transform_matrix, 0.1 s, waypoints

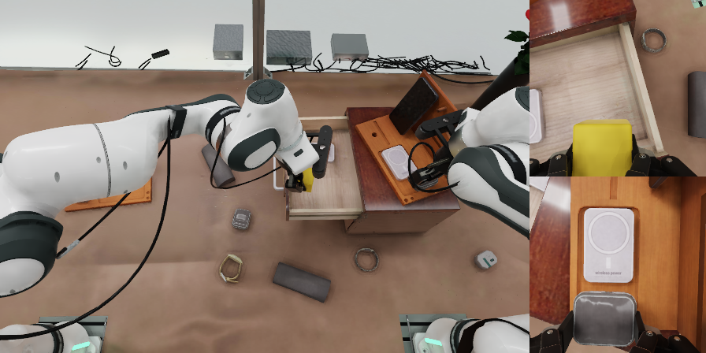R 380 -425 274, 10 3 -99, 35 -94 0, 63. L 402 -121 232, -6 -34 -94, -97 24 -3, 51. Camera 14 7 1021, 45 -3 -89, -1 -100 2
right matrix: 0.932 0.350 0.098 0.380 0.349 -0.937 0.034 -0.425 0.103 0.002 -0.995 0.274; gripper: 0.063
left matrix: -0.237 -0.970 -0.057 0.402 -0.910 0.242 -0.337 -0.121 0.340 -0.028 -0.940 0.232; gripper: 0.051

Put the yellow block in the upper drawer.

right matrix: 0.930 0.355 0.092 0.382 0.354 -0.935 0.033 -0.424 0.098 0.002 -0.995 0.272; gripper: 0.023
left matrix: -0.235 -0.971 -0.055 0.414 -0.911 0.239 -0.336 -0.144 0.339 -0.028 -0.940 0.208; gripper: 0.011
